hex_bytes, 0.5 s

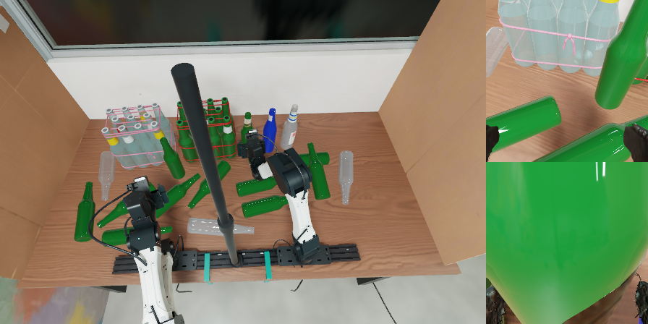R 21 919 718, -15 31 94, 99 -2 17, 82. L -359 796 400, -31 43 85, 94 1 34, 90. Camera 1008, -1 84 55, 100 1 0

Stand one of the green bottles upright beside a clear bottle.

9297CE6E781C8478181D0800800800800800800038
